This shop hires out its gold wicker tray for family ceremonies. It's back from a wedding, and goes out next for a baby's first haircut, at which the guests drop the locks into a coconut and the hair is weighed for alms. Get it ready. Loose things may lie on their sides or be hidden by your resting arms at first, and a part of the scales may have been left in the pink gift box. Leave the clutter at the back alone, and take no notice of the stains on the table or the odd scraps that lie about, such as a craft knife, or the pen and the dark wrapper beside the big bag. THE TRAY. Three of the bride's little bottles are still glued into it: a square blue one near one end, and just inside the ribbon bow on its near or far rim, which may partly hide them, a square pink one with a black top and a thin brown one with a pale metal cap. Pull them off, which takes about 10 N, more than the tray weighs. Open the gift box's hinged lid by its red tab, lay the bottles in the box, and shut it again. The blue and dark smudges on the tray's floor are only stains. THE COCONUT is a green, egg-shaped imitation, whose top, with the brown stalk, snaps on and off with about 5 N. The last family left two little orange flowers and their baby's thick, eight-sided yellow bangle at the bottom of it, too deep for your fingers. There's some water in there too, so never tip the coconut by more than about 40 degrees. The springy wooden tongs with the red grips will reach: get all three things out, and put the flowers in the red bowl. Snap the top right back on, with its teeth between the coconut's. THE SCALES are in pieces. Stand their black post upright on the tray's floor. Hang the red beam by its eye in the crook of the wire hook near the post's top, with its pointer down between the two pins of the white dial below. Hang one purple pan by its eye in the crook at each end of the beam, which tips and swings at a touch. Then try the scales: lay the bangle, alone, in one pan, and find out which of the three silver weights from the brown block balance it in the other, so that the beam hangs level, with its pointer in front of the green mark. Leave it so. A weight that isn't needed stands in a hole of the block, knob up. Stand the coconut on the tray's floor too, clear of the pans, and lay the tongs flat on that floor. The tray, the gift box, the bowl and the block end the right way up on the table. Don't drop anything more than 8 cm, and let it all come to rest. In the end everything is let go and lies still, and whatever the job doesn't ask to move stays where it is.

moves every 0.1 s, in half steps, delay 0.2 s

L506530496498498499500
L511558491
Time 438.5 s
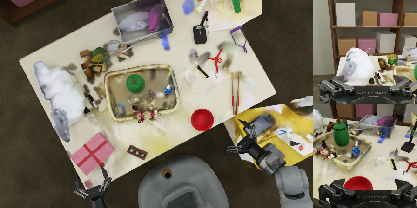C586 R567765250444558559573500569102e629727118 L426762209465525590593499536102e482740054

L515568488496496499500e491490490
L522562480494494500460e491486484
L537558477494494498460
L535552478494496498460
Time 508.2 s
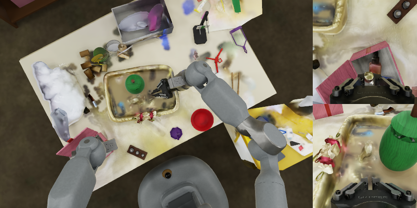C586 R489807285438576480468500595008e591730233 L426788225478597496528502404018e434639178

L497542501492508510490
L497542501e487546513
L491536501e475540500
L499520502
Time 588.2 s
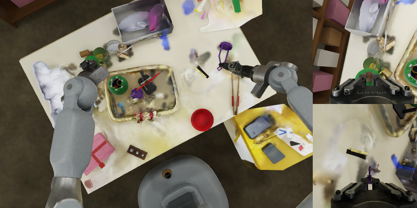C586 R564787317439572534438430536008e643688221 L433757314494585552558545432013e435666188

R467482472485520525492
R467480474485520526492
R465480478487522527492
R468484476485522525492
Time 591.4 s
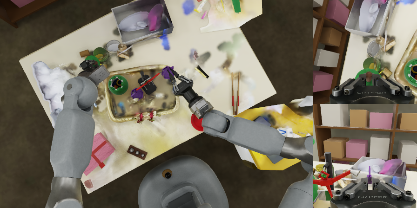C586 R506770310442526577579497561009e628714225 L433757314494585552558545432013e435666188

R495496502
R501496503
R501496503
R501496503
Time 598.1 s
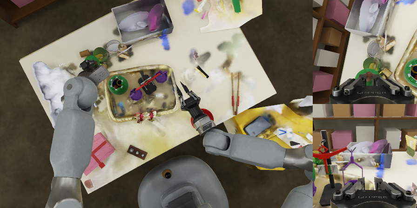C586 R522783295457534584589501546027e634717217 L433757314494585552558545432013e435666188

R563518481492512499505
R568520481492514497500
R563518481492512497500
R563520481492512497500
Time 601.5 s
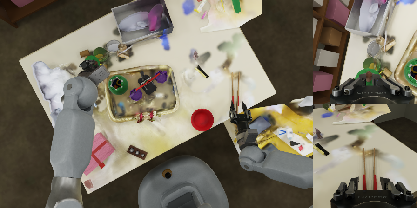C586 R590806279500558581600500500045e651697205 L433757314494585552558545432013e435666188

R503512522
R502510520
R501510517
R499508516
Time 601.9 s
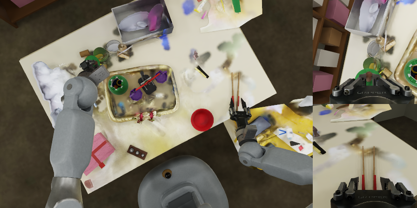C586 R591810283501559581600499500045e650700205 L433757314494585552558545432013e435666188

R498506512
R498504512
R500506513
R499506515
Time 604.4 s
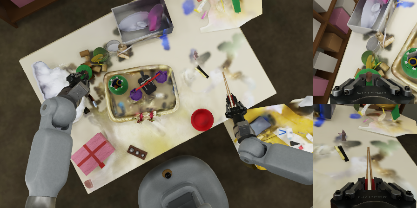C586 R578795286489559580594480528019e652691207 L423760304505581559565542436013e418667175

R463460504504482489490 L504498501
R463462502506482489490 L503498503
R453454501506472483490
R465464503503482491490
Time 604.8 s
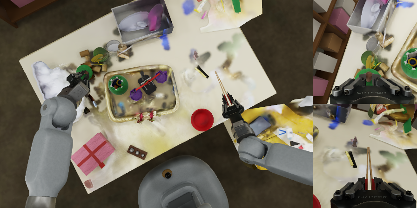C586 R571789286484560578585468542019e652688207 L424760304505581559565542436013e418667175

R465462505504484489490
R453456501506474481490
R439442507508470482490
R443446506509470480490
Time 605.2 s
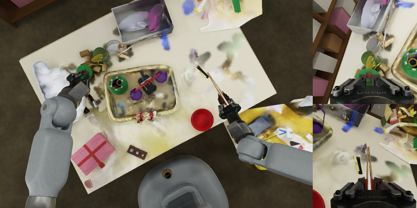C586 R562781286477560577572458554019e652687207 L424760305505581559565542436013e418667175

R440446507509470480490
R442450503509470480490
R440448507511470480490
R443450506511472480490
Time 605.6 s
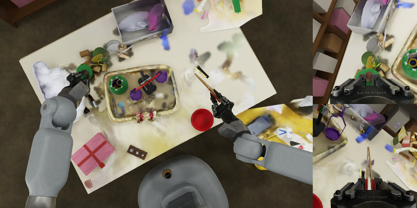C586 R551771287471560574550444565019e651687209 L424760305505581559565542436013e418667175

R440450507511472480490
R441454505511470480490
R443458506511472480490
R449460508513470481490
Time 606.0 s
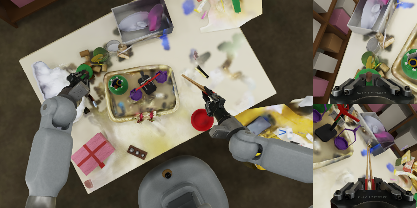C586 R540762288463559571526433569019e649688212 L424760305505581559565542436013e418667175

R466470507508484482490e460418560
R467470510508488482490e442390577
R461468508512480472490e431372580
R456452519520470467490e422364573
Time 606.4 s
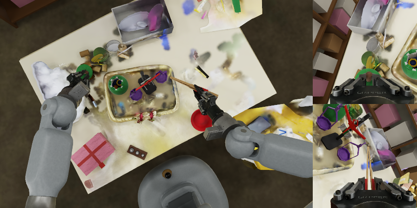C586 R530758288458560568510428569019e643678220 L424760305505581559565542436013e418667175

R455444527523466463490e425372559
R455448527522468467490e431396542
R451460519517472474490
R451474509514472477490
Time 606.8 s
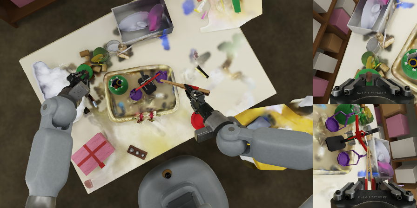C586 R521751290456561566484422561019e632662231 L424760305505581559565542436013e418667175

R448474510514472477490
R448476510514472477490e425424517
R447476512514472477490e420422513
R452480511515472475490
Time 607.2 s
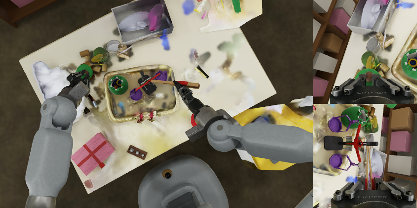C586 R509745291453562562456422545019e617647236 L424760305505581559565542436013e418667175

R450480510516472478490
R450484510514474477490
R452486511514474477490e419446496
R449486512514472477490e418448491
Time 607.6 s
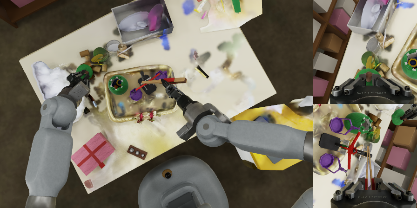C586 R498742293451565559436428526019e602635237 L424760305505581559565542436013e418667175

R452488511515472475490
R451490513516472478490
R450492510514472477490
R454498510514474477490
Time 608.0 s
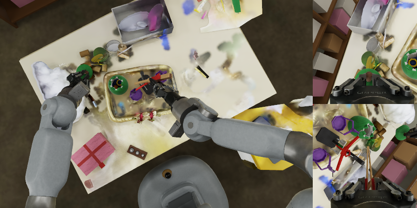C586 R487739294449567555422438504019e586626236 L424760305505581559565542436013e418667175

R450496510514472477490
R453502509512472477490
R452502511514472477490
R454508510514472477490e456510504
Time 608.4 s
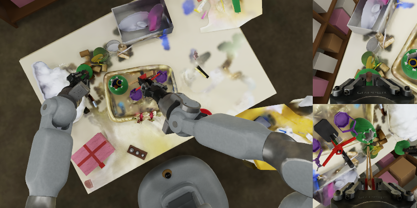C586 R477739294450571550414452481019e574623235 L424760305505581559565542436013e418667175

R453510509512472479490e465520511
R449512506509474480490
R447510505512472479490
R448516503512470479490e464528513
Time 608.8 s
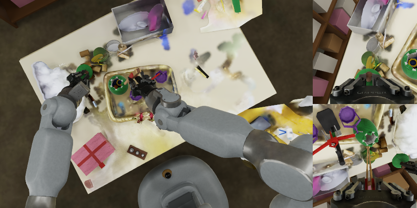C586 R467742296452575546414469460019e564625235 L424760305505581559565542436013e418667175

R453520507512472479490e476538521
R454522503508476484490
R458518500507478486490
R468514502506482487490e488534517
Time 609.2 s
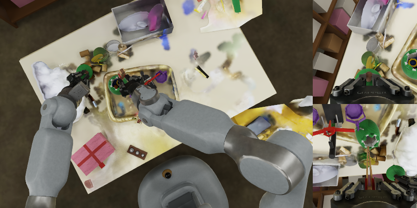C586 R458746296455579542421486440019e556630237 L424760305505581559565542436013e418667175

R477514505504486489490e504540525
R480512502500490494490
R483508501502490494490
R485506499502492494490e506526515
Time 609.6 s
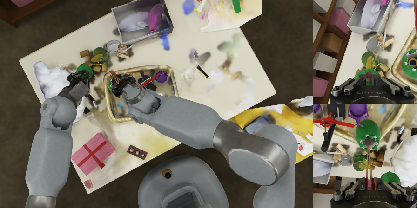C586 R453749296457581539427495431019e553636240 L424760305505581559565542436013e418667175

R489508501501494496490e514532522
R487506500501496498490
R489506501501494496490
R488504498501492496490e504524512
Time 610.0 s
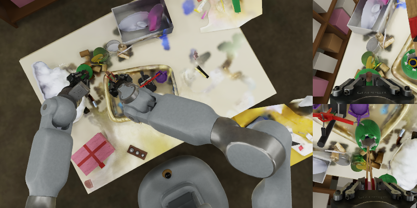C586 R450751296458582538431498428019e553640242 L424760305505581559565542436013e418667175

R496504501e510522514
hold
hold
hold
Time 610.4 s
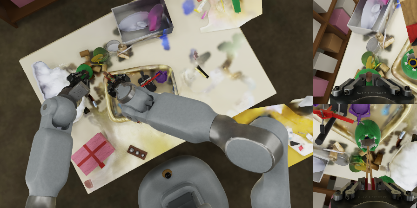C586 R449752295458583537433500425019e553643243 L424760305505581559565542436013e418667175

R499520502499500497490
R499540502497500497490
R500554500496500494490e495552520
R502556501494500494490e501560522
R498554499492502497490
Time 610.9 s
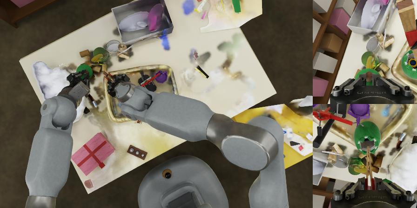C586 R449758296460584536434501425019e552647245 L424760305505581559565542436013e418667175

R499550502493500496490
R498540499495500496514
R501530503499500497511e503540510
R502526501499500497509e509542511
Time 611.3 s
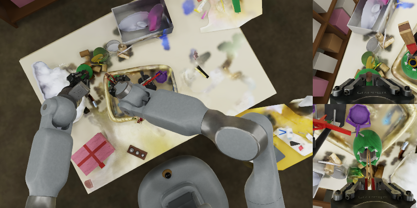C586 R449768296463587532433499425020e551656247 L424760305505581559565542436013e418667175

R499526497
R498524499496500499500
R498524499497500497500
R500514500
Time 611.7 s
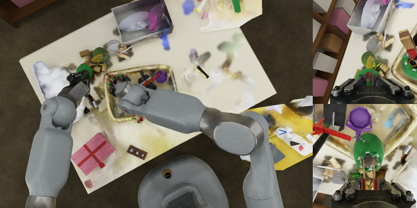C586 R449772296464588531433499425030e551662248 L424760305505581559565542436013e418667175

R501514498e504524506
R502518501499500497500e506528506
R501518496
R500508500
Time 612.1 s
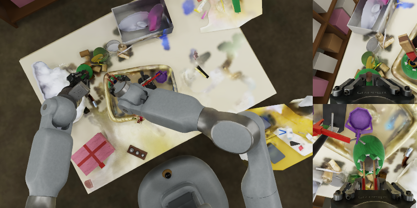C586 R449777296465589530434499425030e550665249 L424760305505581559565542436013e418667175

R498506499
R498510499498500499500
R498512499
R498512499
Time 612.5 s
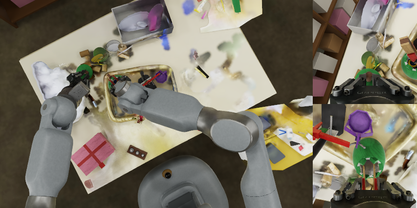C586 R449778296466589529433499425030e550668249 L424760305505581559565542436013e418667175

R500508500e501518503
R501504498501500498495e503514503
R499502497498502499495
R498500499498500499495
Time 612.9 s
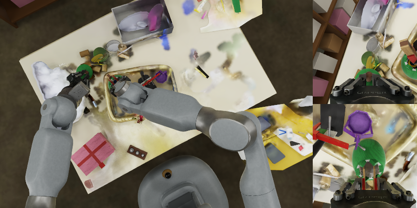C586 R449780296466590529433499425029e550670249 L424760305505581559565542436013e418667175

hold
hold
hold
hold
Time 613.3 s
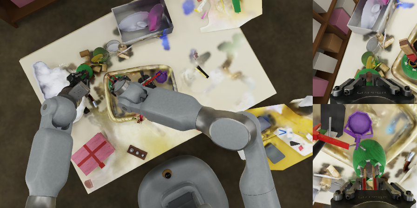C586 R449780296467590528433499426027e550671249 L424760305505581559565542436013e418667175

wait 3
R500500500502500501504
hold
R501500498500500500496
R502500501500500500494
R502500501500500500495
hold
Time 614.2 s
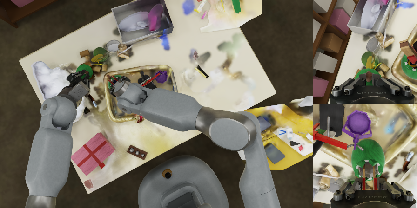C586 R449780295466590529433499425028e550671249 L424760305505581559565542436013e418667175

hold
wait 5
R499480502503500503500
R499462504506500506500
R497450503511500512500
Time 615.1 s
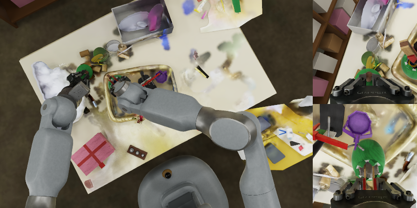C586 R449779295466589529433499425026e551670249 L424760305505581559565542436013e418667175

R496450499512500515500
R501454492509500511500e545494509
R499452489508498509500e542496508
R498452489504498508500
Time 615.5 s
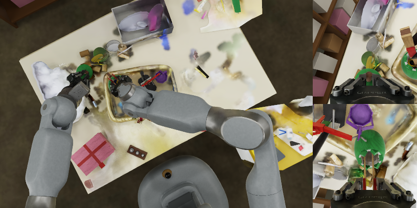C586 R450769297459583537433500426026e558665251 L424760305505581559565542436013e418667175

R501452490504500506500
R500448494504500506500
R501452492502500505500
R502450494504500506500e529490501
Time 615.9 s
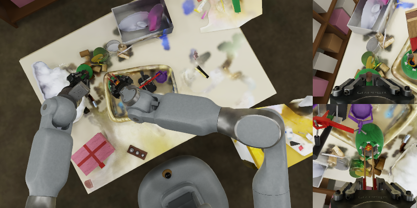C586 R450761296456580540433500425026e564663251 L424760305505581559565542436013e418667175

R500450494504500506500e529492501
R498470493
R498488495
hold
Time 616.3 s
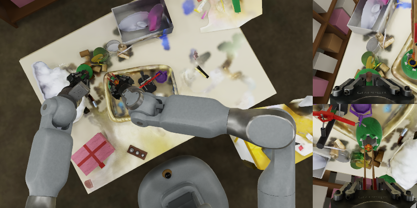C586 R450751295453578542433500425026e569660251 L424760305505581559565542436013e418667175

hold
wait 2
R517478489499498502500 L512494508496502505490
R535458478499496502500 L525490515494502513490
R542446476 L531484521492504516490
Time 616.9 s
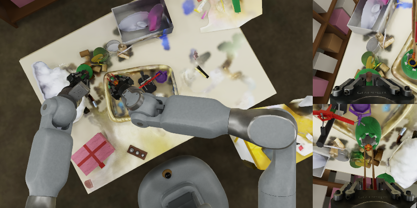C586 R452750294453578541434499425026e572659251 L424760305505582558564542436013e420666177

R546452469500494500500 L529488527493504514490
R550456466500490500500 L523488533491502514490
R552460471500492500500 L523490533491502514490
R556476471500490500500e576498488 L507492522497500509490
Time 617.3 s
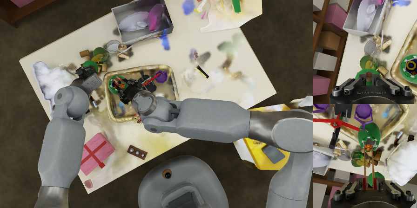C586 R462740288451578539437499423026e584654250 L433758310498585552557543431013e429665183

R564488467500488500500e581506485 L492498506
R564494467499490502500 L484502497
R562504468500488500500 L492502499
R565520469500488500500 L494502498
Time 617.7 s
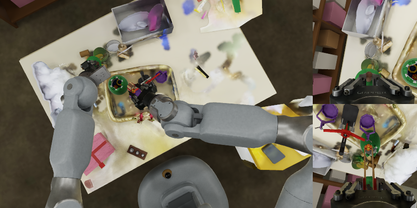C586 R474735283447577536443499418026e599654246 L434757313495586551556545430013e435665188

R567526472500488500500 L494500498
R567530472498488499500 L496500499
R563532475498490499500 L494500500
R563536477498490499500 L494500498
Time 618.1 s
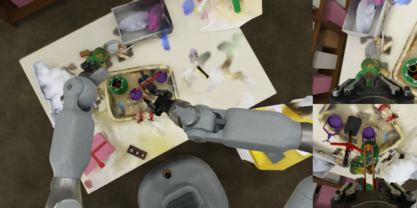C586 R485739278445577532450500414026e612656242 L434757313495586551556545430013e435665188

R562538474498490499500 L494500498
R563538475500490500500 L496500499e494510498
R562538474500490500500 L494500500e494510498
R563538475498490499500e554514459
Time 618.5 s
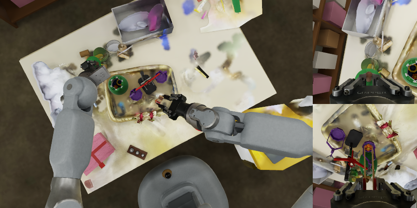C586 R498745273442577527457500410026e625661236 L434757313495586551555545430013e435665188

R563536475498490499500e553516457
R562534479498492499500
R563536477497492501500
R563536477498492499500
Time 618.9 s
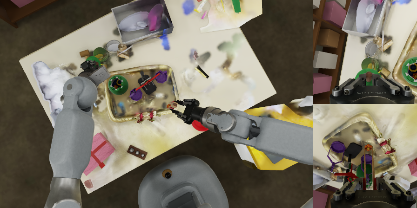C586 R512753268440577522465500406026e638666226 L434757313495586551556545430013e434666187

R563534477498494499500
R561530476499492502500
R563532477499492502500
R563532477498494499500
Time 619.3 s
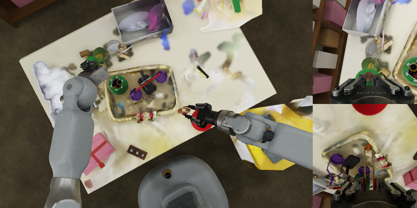C586 R524760263439577518472500404026e648672214 L434757313495586551556545430013e434666187

R563530477498494499500
R563530477499494502500
R564530480499494502500
R557538481498494499500
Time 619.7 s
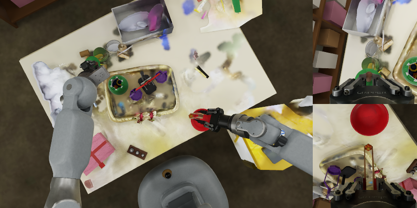C586 R537765258437577514478500402026e655680201 L434757313495586551556545430013e434666187

R546540488
R528528493
R513532494e499484510
R503536499e493476527
